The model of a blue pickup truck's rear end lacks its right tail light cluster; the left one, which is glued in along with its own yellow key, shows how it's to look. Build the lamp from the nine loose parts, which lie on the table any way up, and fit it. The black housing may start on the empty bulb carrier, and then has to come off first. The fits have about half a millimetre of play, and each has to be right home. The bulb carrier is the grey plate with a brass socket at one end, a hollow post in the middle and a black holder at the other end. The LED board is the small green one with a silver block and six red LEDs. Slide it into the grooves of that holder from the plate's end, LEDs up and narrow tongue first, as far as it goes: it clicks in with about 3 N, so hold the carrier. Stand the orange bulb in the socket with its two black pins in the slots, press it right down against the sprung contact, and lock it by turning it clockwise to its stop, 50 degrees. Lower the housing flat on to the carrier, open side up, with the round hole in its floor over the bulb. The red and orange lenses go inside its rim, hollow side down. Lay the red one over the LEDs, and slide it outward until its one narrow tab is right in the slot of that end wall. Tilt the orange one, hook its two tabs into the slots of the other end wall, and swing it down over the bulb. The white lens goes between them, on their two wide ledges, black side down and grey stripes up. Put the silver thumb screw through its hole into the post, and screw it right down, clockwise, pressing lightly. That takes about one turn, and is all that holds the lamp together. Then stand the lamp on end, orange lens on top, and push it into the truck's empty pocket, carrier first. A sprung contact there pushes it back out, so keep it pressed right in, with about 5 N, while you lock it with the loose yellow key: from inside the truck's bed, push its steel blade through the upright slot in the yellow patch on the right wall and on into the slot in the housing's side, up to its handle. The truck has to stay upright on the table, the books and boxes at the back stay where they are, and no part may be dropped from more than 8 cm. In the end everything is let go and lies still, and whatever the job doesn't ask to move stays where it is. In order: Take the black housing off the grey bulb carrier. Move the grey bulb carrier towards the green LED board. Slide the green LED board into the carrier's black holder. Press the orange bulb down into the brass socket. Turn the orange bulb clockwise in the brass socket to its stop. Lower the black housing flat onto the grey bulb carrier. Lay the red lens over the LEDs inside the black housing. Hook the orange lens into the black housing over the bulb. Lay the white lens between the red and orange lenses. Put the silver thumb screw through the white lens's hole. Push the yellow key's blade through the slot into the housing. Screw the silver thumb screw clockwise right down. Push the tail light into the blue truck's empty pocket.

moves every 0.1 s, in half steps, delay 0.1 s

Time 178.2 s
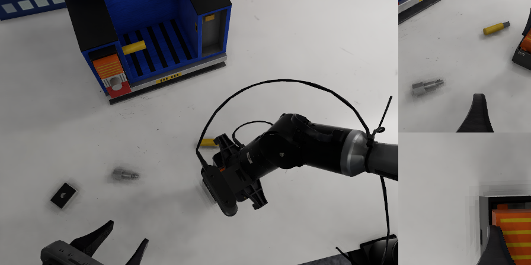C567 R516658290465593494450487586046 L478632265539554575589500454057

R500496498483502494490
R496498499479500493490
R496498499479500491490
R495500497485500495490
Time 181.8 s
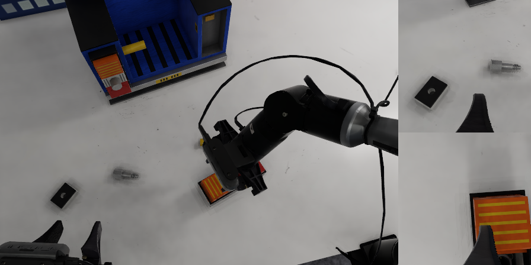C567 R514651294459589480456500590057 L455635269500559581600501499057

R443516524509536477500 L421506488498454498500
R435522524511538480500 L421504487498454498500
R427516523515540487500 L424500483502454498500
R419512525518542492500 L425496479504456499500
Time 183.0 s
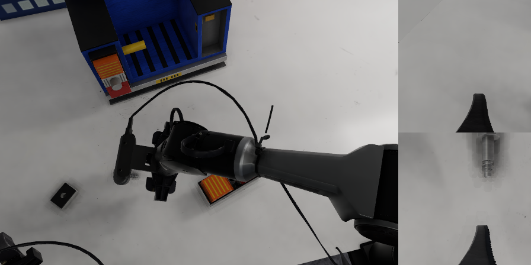C567 R482659300469594517514487598061 L422632259445553564576502564057

R426486490512524519500
R422484483511522523505
R417482477510522527505
R425480479508520526500
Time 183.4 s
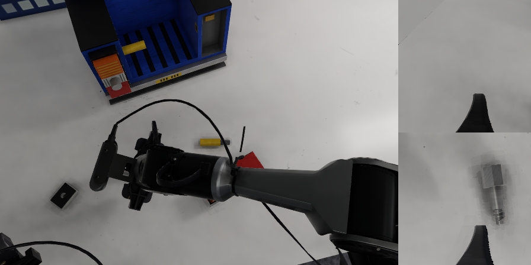C567 R470660298464589526529484594066 L422632259445553564577502564057

R423478470506520528500
R420476466506520530500
R425476467506518530500
R427476459503516531500
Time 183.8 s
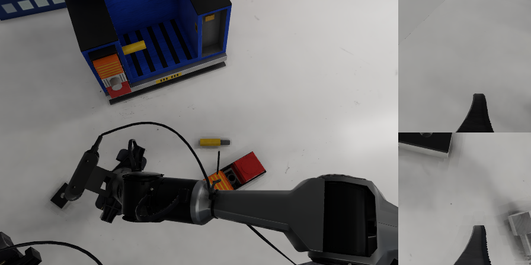C567 R459660293456584533542486590066 L422631260445553565577502564057

R431476460501514531500
R437476461500512529500
R450476468501510523500
R459476472502506521500
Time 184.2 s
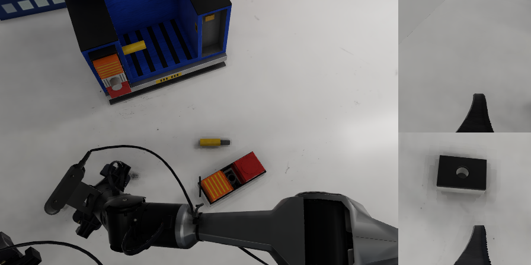C567 R451660288449578537551492586066 L422631260445553565577502564057

R465476474502504519500
R469478475502504517500
R470478477501502515500
R472476479501502515500
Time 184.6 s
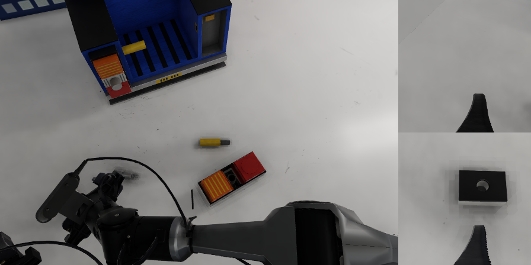C567 R447660285446575538554496584066 L422631260445553565577502564057

R474476480501500513500
R475476482501500513500
R476478480501500513500
R479478483503500513500
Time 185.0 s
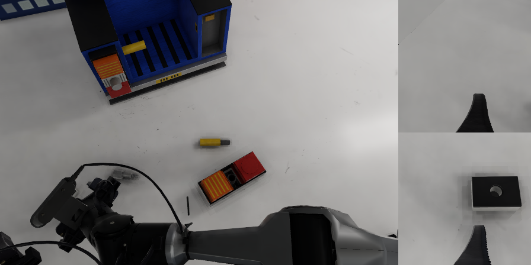C567 R445660283444573539556499583066 L422631260445553565577502564057

R483478486504500509500
R486478489503498507500
R490478492503498507500
R491480494503498505500
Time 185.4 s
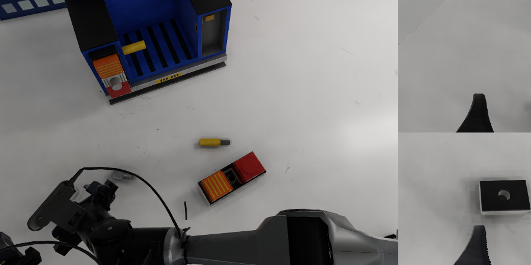C567 R444660282443572539557500582066 L422631260445553565577502564057

R491480494503498505500
R493482494503498505500
R495486497
R496490499
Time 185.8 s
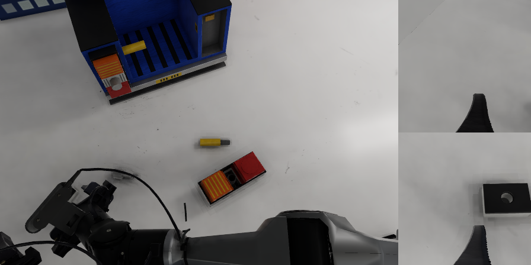C567 R443659281442571540556500583066 L422631260445553565577502564057

R498490500
R498492500
R498492500
R498494500
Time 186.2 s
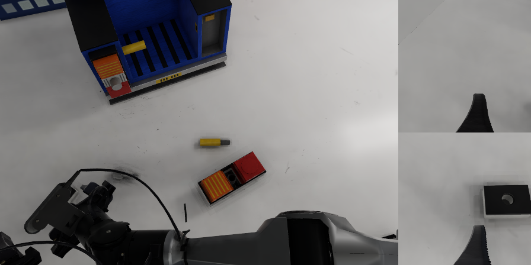C567 R443658281441571540556500583066 L422631260445553565577502564057

R500496500
hold
hold
hold
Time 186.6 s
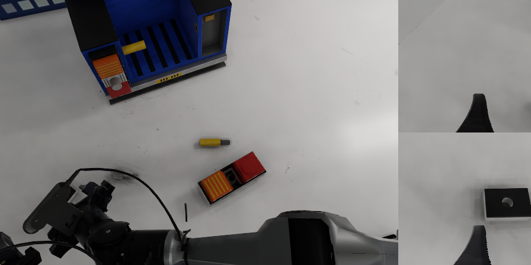C567 R442657281441570540556500583066 L422631260445553565577502564057

R502504500
R502504500
R493522511
R485538519499502496500
R487540522
R489544522499502494500
